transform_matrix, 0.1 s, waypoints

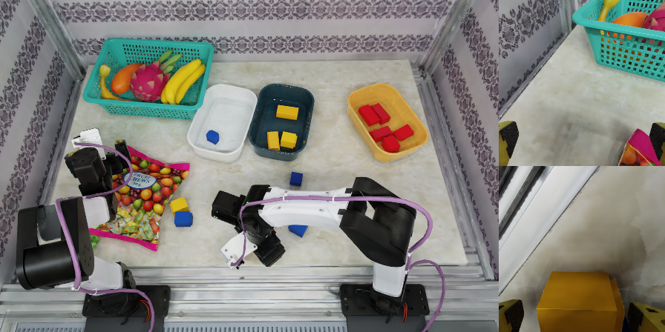R 130 -13 26, -1 -3 -100, 77 63 -2, 69. L 368 409 108, 88 32 -36, 32 -95 -4, 93. Camera -167 2 953, 49 1 -87, 0 -100 -1
right matrix: -0.633 0.774 -0.005 0.130 0.774 0.633 -0.030 -0.013 -0.020 -0.023 -1.000 0.026; gripper: 0.069
left matrix: 0.356 0.324 0.876 0.368 0.082 -0.945 0.316 0.409 0.931 -0.041 -0.363 0.108; gripper: 0.093

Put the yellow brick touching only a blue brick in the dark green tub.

right matrix: -0.629 0.777 -0.003 0.131 0.777 0.629 -0.023 -0.010 -0.016 -0.017 -1.000 0.026; gripper: 0.070
left matrix: 0.344 0.320 0.883 0.368 0.081 -0.947 0.312 0.409 0.935 -0.036 -0.352 0.109
